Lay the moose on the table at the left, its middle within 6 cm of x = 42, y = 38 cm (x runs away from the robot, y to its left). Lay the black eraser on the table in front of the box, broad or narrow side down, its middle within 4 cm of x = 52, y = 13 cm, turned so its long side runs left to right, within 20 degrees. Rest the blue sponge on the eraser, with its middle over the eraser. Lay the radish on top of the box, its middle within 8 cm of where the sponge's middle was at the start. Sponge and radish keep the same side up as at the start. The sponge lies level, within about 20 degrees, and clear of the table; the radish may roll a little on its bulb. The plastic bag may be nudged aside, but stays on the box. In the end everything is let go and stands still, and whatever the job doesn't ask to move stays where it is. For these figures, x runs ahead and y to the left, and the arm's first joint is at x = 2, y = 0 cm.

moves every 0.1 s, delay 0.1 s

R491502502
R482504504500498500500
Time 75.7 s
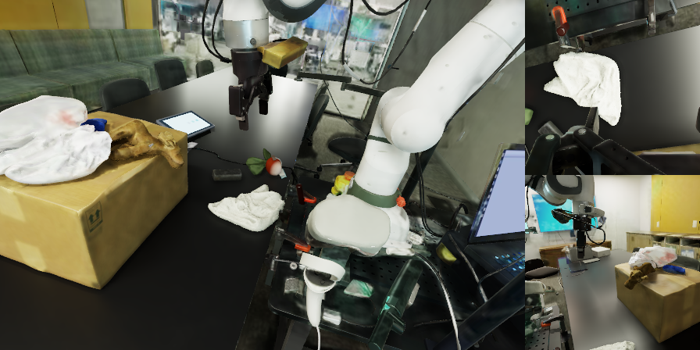C532 R503559396520598508455516412090e603458385

R469507507499494501500
R458508510498491502500
R451508513498487502500
R448509516497486502500
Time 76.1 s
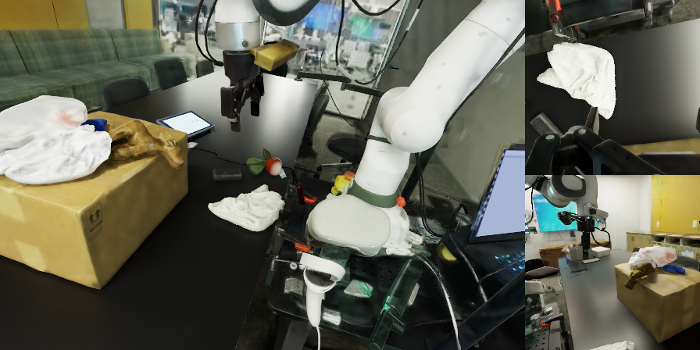C532 R495562396517598508461514409090e597457387

R447509517497485502500
R447509518497484503500
R447508518497484503500
R448508517497484503500
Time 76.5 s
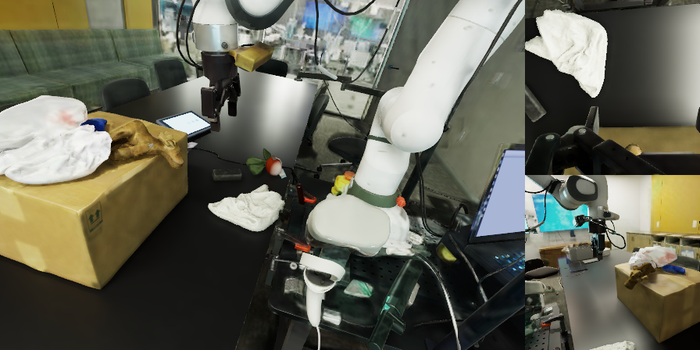C532 R482565399513599506474510404090e585457390

R448508517497483503500
R448508517498483503500
R448509518498483503500
R447509518498484503500
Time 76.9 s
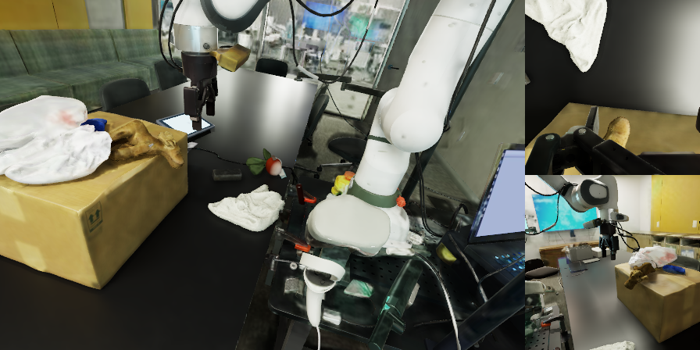C532 R469568402509600505489506401090e574458394

R447509518497484503500
R447509518497484503500
R446509518498483503500
R447509517498484503500
